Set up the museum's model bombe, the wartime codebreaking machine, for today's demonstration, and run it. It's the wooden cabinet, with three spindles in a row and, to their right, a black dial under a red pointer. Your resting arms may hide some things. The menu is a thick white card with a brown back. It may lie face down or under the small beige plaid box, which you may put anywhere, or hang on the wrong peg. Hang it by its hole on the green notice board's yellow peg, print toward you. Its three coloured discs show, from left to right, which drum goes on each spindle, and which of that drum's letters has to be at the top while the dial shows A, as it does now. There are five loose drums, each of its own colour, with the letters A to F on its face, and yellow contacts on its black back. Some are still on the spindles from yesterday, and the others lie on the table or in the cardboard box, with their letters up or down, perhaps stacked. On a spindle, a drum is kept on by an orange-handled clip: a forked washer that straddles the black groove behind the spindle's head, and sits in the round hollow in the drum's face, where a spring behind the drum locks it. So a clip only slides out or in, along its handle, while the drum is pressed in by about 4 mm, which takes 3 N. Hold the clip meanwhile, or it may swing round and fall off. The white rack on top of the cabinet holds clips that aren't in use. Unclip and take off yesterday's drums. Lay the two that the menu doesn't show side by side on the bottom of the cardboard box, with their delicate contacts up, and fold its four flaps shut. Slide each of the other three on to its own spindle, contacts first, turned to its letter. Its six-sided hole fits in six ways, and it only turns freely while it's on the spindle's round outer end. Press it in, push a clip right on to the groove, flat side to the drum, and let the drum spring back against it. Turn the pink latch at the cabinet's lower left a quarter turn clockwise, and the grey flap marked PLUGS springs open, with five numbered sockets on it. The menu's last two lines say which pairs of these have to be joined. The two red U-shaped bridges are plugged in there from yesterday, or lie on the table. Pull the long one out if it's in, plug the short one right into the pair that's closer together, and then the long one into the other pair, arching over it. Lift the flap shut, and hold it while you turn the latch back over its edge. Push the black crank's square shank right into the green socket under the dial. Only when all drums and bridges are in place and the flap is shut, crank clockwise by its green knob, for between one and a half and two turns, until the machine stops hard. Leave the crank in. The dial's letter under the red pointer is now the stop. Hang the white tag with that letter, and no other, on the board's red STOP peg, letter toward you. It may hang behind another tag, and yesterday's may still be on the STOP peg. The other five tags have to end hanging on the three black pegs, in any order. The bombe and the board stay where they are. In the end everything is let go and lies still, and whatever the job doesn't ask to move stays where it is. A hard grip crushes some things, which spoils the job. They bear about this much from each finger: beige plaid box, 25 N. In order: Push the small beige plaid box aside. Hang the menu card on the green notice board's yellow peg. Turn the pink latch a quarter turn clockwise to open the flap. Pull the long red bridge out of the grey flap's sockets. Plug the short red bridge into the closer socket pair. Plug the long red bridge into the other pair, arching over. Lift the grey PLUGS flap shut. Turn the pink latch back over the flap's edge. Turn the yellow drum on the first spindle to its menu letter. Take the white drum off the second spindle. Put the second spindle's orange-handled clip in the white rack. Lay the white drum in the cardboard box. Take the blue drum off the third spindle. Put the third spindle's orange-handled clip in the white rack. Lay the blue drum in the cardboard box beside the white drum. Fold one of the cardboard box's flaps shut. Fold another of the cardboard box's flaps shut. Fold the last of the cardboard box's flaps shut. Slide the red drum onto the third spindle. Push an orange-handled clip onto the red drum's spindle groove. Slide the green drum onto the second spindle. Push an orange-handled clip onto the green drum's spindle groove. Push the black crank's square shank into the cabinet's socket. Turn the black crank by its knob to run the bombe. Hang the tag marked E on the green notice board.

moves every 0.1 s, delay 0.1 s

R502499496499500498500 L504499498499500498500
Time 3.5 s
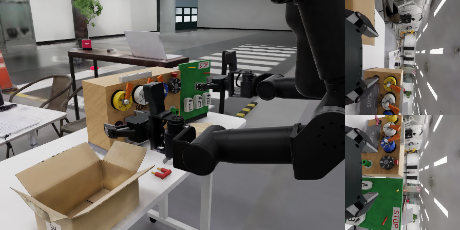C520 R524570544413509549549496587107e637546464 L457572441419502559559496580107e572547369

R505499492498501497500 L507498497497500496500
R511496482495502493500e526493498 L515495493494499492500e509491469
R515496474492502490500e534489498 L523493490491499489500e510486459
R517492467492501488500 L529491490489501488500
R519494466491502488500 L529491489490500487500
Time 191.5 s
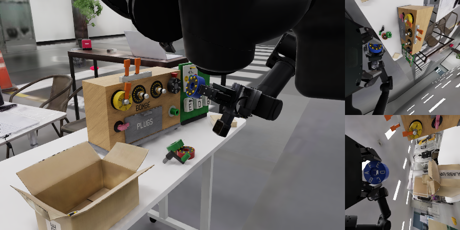C520 R514550451415464461541502409066e614533517 L508518445528551582573434516079e512503326

R503493479500489503490 L508509475503506491500
R503493481500489503490 L505514477502504493500
R504493479501489504490 L504520477502505493500
R503493480501490504490 L503521478503504493500e521518500
R502496486500493502490 L500513487503502496500e514504495
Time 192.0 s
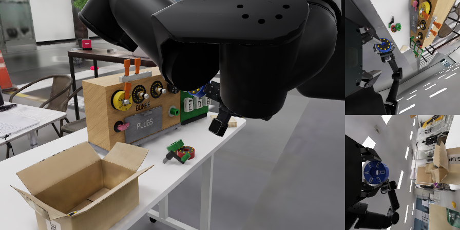C520 R516546441427459445557506418066e608533516 L514526432546542579564423504079e522516327

R502497489500494502490 L499515490500501498500
R503497489500493502490 L498517493500501499500
R503497489500494502490 L496514495501500499500
R503498491500495502490 L496510497501500499500e503492492
R502498492500496501490 L496508498e500482486
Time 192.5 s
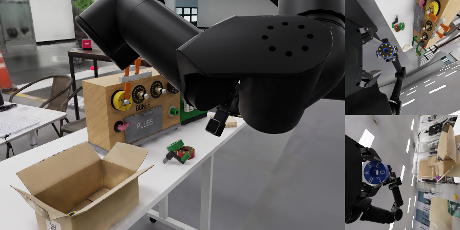C520 R517544436434457438565509425066e604533515 L513534427549538578560420501079e528520328

R501498494500497501490 L500511495499501500500
R502499494500497501490 L500508497
R502499494 L499507499500501499500e498484490
R502499494500497500490 L499507498e495479488
R502499494500497501490 L499511495
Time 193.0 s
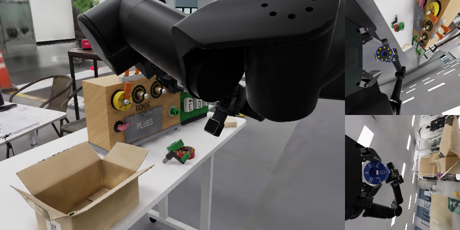C520 R517543434438456435568510428066e602533515 L512537426551536578559420499079e528515323

R502499495 L500506497
R502500497
R502500498 Le499493497
R502500498 Le498493497
R502500498
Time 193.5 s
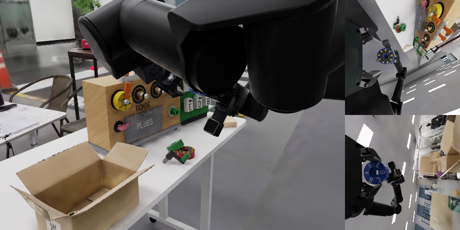C520 R517543433439456434569510429066e601533514 L512539425551537578559419500079e528511321

R502500498
R501500498
hold
hold
hold
hold
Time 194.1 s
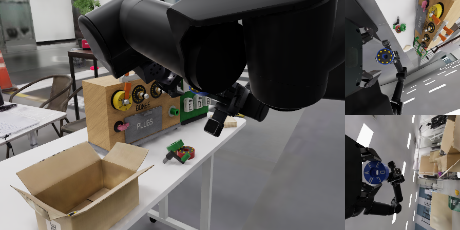C520 R517543433439456434570510429066e601533514 L512539425551537578559419500079e527511321

hold
L506505510
L511508518
L511506516501501500500
L508505513
L507506512
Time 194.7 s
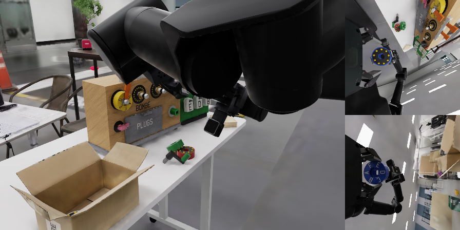C520 R517543432439456434570510429066e601533514 L515542430551537578560420500079e526512322

L508504511
L506502509
L504501506
L503502505
L504502506
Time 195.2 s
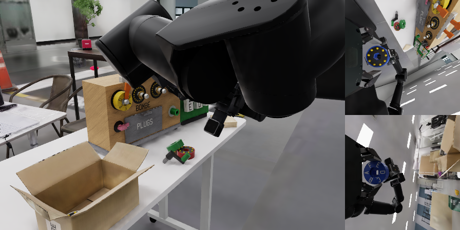C520 R517543432439456434570510429066e601533514 L518544435551537578560420499079e525514324

L504502507
L504502507
L503501504
L501500502
hold
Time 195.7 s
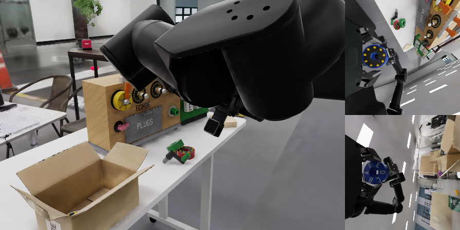C520 R517543432439456434570510429066e601533514 L520545437551537578560420499079e525515325

L500500501501500500492
L499500501501500500492
L500500500500500500484
L500500500500500500484
L500500500500500500484
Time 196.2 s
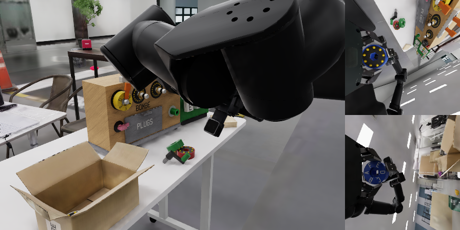C520 R518543433440455434570510429066e601533514 L519545437551537578560420499068e525515325

L501499500501501500484
L501499500501501500492
L500499500500500500492
L500499500500500500492
hold
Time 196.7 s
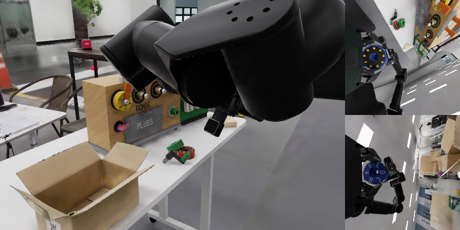C520 R518543432440455434570510429066e601533514 L519545437551537578560420499066e525515325

hold
hold
R500501501501500500515
R500501501500500500515
R501501501500500500512
R502499501
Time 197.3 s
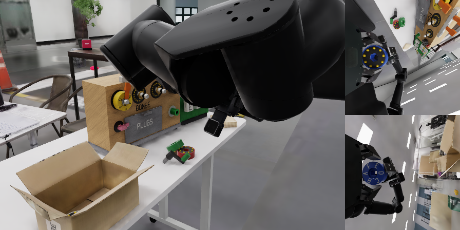C520 R517543433439456434570510429077e602533514 L520545437551536578560420498066e524515325

R507503507 L487510497496499504490
R513508513 L476520493492499507490
R515513515 L471523491490500508490
R515511514 L471522491490500509490
R514509514499500499500 L470522491490499509490
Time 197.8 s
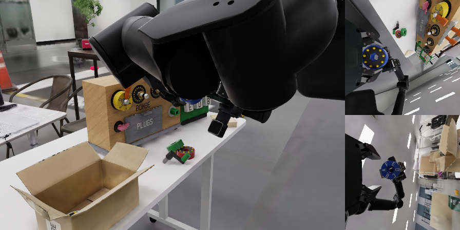C520 R522546438440455434570510429079e604533515 L511552434547549573567426506066e520512326

R514508513498499499500 L471521491490499509490
R512503510494499500500 L471522490491500509490
R510497507491500500500 L471522490491500509490
R509495503490500499500e509509490 L472521491491500508490
R509493502489499499500e510509489 L471521492490500508490
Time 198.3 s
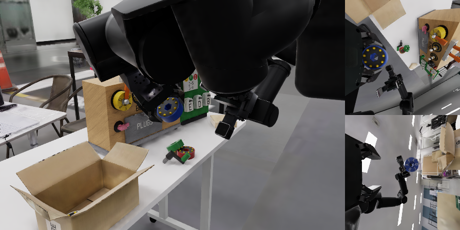C520 R528547443440449438570503429079e608534514 L497563429537568563578440518066e512508329

R507490504487500500500 L470520492490499508490
R506489503487500500500 L470520492491499509490
R507492501488499500500 L471520492491500509490
R507492501488499500500e509509487 L472521492491500508490
R506492501488499500500e512509486 L472519493492500508490e489498511
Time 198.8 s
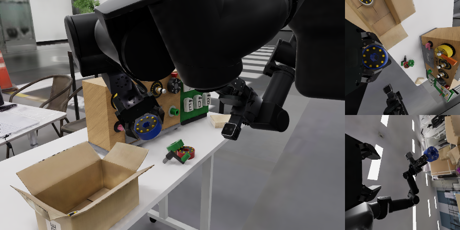C520 R531542445440437451571487431079e609538509 L482574424526583550586457528066e507508334

R505491505486501499500 L473520492491499508490e489498511
R505491505486500500500 L470521490490499509490
R506492502487499500500 L471520492491500509490
R505492502488499500500e514507487 L473520493492500508490
R504493504487499500500e520508486 L473521492491500508490
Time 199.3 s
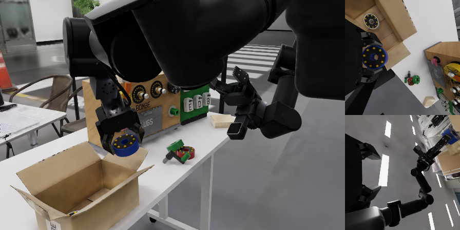C520 R533538448439428466571470436079e612541504 L467585419511593535591476534066e502509340

R503494509487501499500 L474520492491500508490
R503496503493501500500 L485511498495500504490
R501496502495500501500e513504490 L488510497496499503490
R500497503495500501500e516505489 L485511495495499505490
R500498506495502499500 L486511495495500504490e494498507
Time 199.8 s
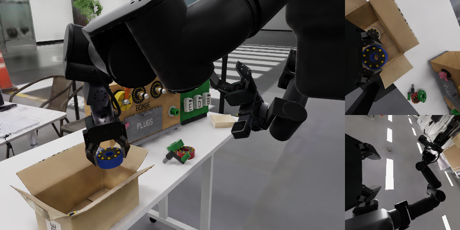C520 R534536449440424476572461442079e619544499 L457593416501597524593490536066e500512346

R501499504496501499500 L489509497496500503490e494496506
R501499503 L488507496497500503490
R501499502498500501500e513503491 L491505497498500503490
R500499502e515503489 L493505497498500502490
R500499504498502499500 L493505497497500502490
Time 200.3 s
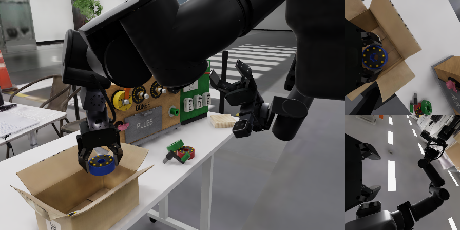C520 R534536450439423480572458445079e623545496 L452596414496598518593497536066e498511349

R500498503498501500500 L493505498498500502490
R501498503496500500500 L496503499
R501497503494500500500e510502490 L498502499
R501498501496500500500e510502490
R501499503
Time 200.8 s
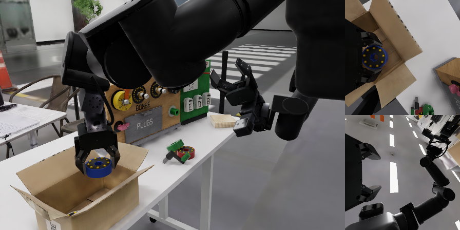C520 R534535451439423485571454447079e626545493 L451598414495598517593499536066e497512350

hold
hold
hold
hold
hold
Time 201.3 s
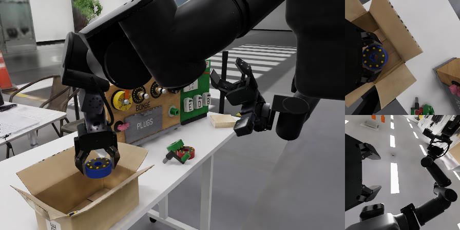C520 R535535451438422486571453447079e627546492 L450598414495598516593499536066e497512350

hold
hold
L499513501
L498526503501499501490
L503534502
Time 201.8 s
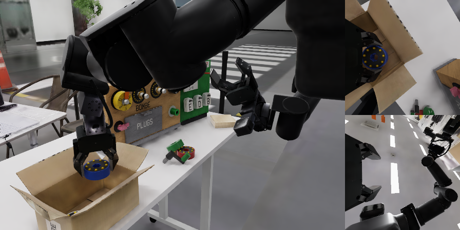C520 R535535452438422486571453447079e628546492 L449601414493598517593500537066e498513351

L504535499
L504535499
L504534499
L504530499
L504525498
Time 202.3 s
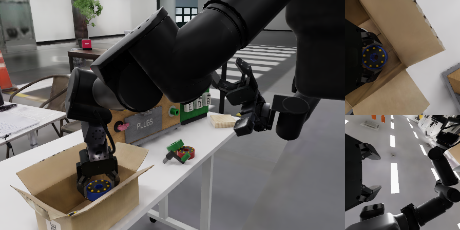C520 R535535452439422486571453447079e628546492 L449617415493598518593500537066e500520356

L503518499
L503512499
L503509499
L502508499
L503506499
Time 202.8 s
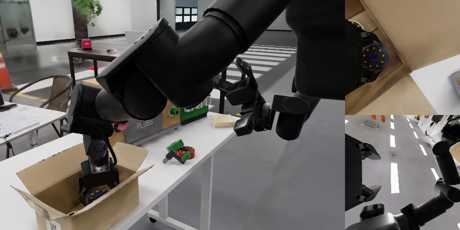C520 R535535452439422486571453447079e628546492 L449624415493598517593500537066e501523359

L503503499
L502501499500500500514
L501501499500500500510
L501500500500500500507
hold
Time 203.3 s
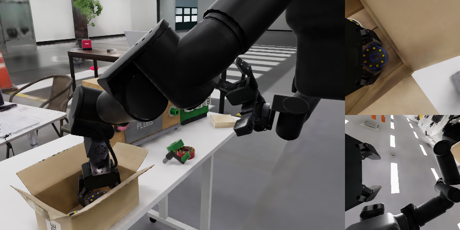C520 R535535452439422486571453447079e628546492 L450625415493598517593500537074e501523359

L501490499
L501480499
L498470500
L499465500
L498460501
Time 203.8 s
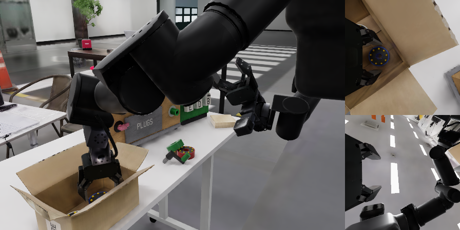C520 R535535452439422486571453447079e628546492 L451617414494598517593499537075e500520355

L497457501
L496455501
L496455501
L496473502
L496490502
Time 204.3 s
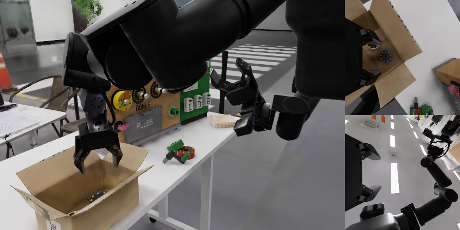C520 R535535452439422486571453447079e628546492 L450597414494598517593500537075e498512349

hold
hold
L513495495500499500495
L526491490500499500495
L532490487499499500490
L522495490499499499491
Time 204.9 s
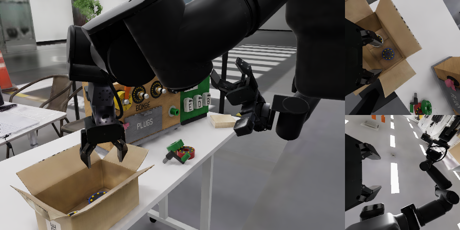C520 R535535452439422486571453447079e628546492 L456593413493598517592500538070e500511345

L523494494500498499494
L529491494500495500500e508496485
L534490495500495499500e509494484
L519494493499497500500
L518493504499491500500
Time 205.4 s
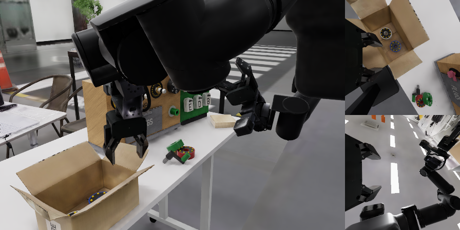C520 R535535452439422486571453447079e628546492 L470588410492598516590499544064e504511339

L523490513499484499500
L515494525500481498500e498512513
L502498530499479498500e490506519
L488501529498482499500
L483502533500484499500
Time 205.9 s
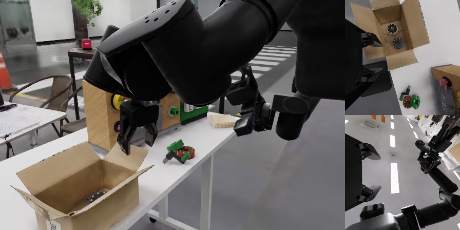C520 R535535452439422486571453447079e628546492 L475585419490599511573500568064e505517344

L487501526500489499500
L486504524500491499500
L481508526500489499500
L484507524500491499500e491502523
L492517513500496500500e495500513
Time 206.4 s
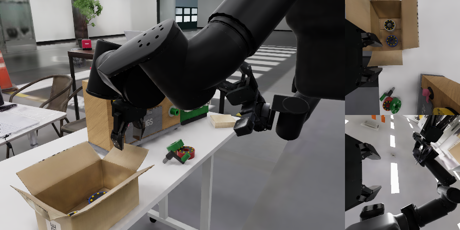C520 R535535452439422486571453447079e628546492 L467588432489599508557499582064e502523357

L497527504
L502523500500500500495
L503514500500500499495
L501507500500499499490
L501504499500500499490
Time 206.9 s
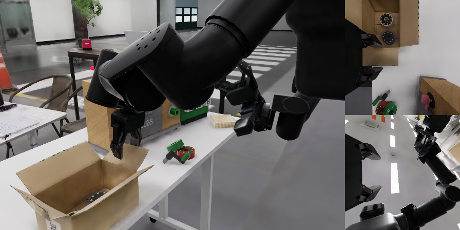C520 R535535452439422486571453447079e628546492 L466596434489599508555499583059e501524360

L500500499506500496490
L499497497511500493490
L495496492513499491490
L496496492514499490490
L495497491514499490492
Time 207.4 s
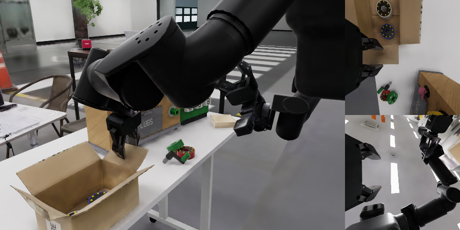C520 R535535452439422486571453447079e628546492 L466595434501596527554477581044e501521356

L494498490513499491495
L493498489513499491500
L494499489513499490500
L493500489512499491500
L493501489511499492500
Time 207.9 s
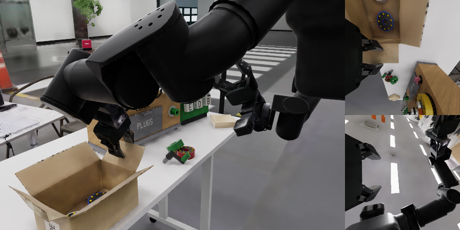C520 R535535452439422486571453447079e628546492 L465592433518583553547445569039e501518351

L494502491506499495510
L495503492501499498510
L496500493499499500507
L496496493
L494496490
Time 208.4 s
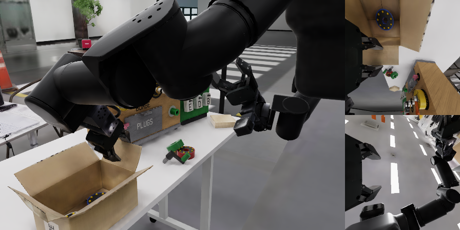C520 R535535452439422486571453447079e628546492 L463592430523577560543437565048e500516350

L493497488
L490500484
L488503482
L487508480
L486512478
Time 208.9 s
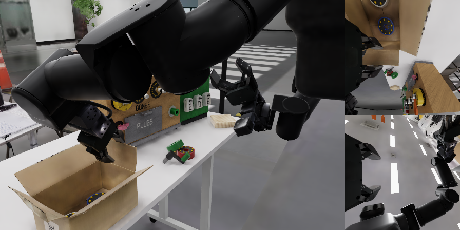C520 R535535452439422486571453447079e628546492 L459590424523576561543436564050e499513349

L489514481
L490515484
L491516488
L493517490
L495518492
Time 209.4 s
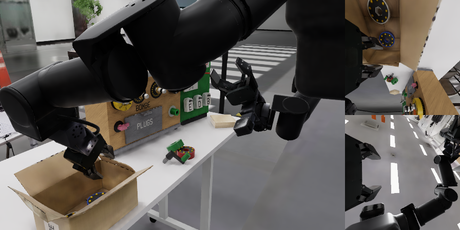C520 R535535452439422486571453447079e628546492 L454597416523577560543437565050e498513350

L496519494
L498516497
L499513499
L499503498
L498497495
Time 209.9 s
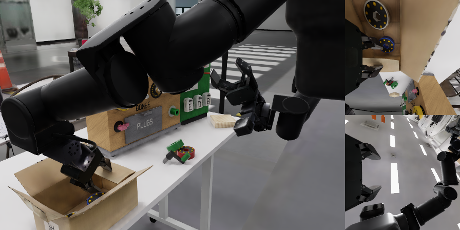C520 R535535452439422486571453447079e628546492 L453604413523577560542437565050e497514353

L495483488
L494470484
L494458488
L497453494
L498471498
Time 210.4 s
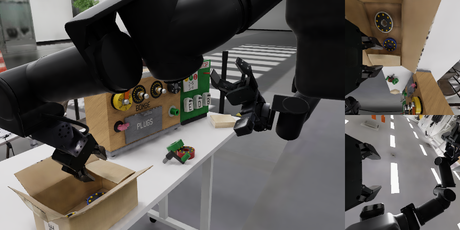C520 R535535452439422486571453447079e628546492 L451591409523577560542437565050e497508347

L498491498
hold
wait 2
L490486485497500502500
L479472469494500504500
L472473466493500506500
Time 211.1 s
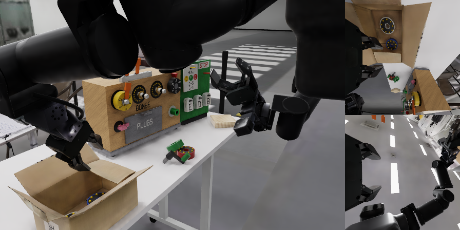C520 R535535452439422486571453447079e628546492 L448583404522579557543440567050e496504344

L476483471494500505500
L479489473494500504500
L485492482496500503500
L485498483496500503500
L481504475495500504500
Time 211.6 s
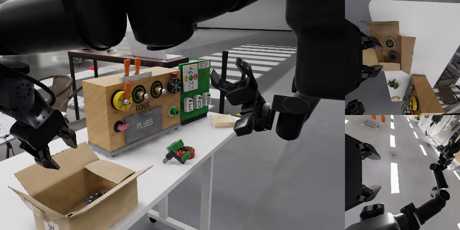C520 R535535452439422486571453447079e628546492 L438576390516586548548450572050e494497342

L478505472494499505500
L486503482496499503500
L487508485497500502500
L484515480496500503500
L483519476495500503500
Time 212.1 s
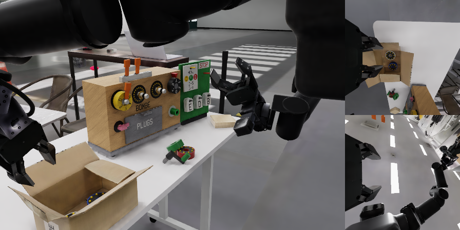C520 R535535452439422486571453447079e628546492 L430580378510591540551460576050e493497345

L489512485497500502500
L497519499
L500530504499500501500
L503524502
L506522504
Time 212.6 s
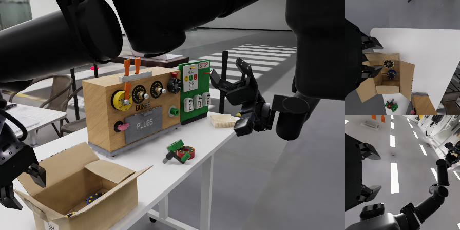C520 R535535452439422486571453447079e628546492 L426590374508593537552465578050e491501350

L505528507
L507525507500500499495
L505514504500500500495
L501506501500500500490
L501504501500500500490
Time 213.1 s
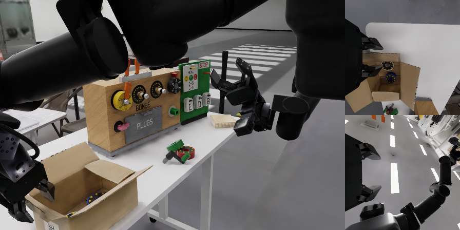C520 R535535452439422486571453447079e628546492 L428599376508593536552465578045e492505353

L500501502493500504490
L501498502488500508490
L502495503487501510490
L503496501485501510490
L504497504485501510494
